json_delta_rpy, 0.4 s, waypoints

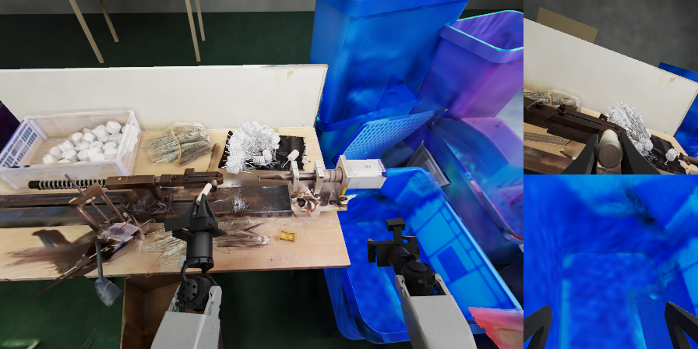R 510 -323 -15, 77 -10 -62, 1 -99 16, 89. L 515 207 201, 98 9 18, 3 -94 34, 18. Base. Camera 158 60 730, 64 0 -77, 0 -100 0

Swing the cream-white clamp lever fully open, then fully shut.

{"right": {"position": {"x": -0.4, "y": 0.2, "z": -0.1}, "rotation": {"roll": -0.1, "pitch": -0.2, "yaw": 0.2}}, "left": {"position": {"x": 0.0, "y": 12.0, "z": -6.0}, "rotation": {"roll": -13.3, "pitch": 0.0, "yaw": 0.2}, "grip": 0.14}}
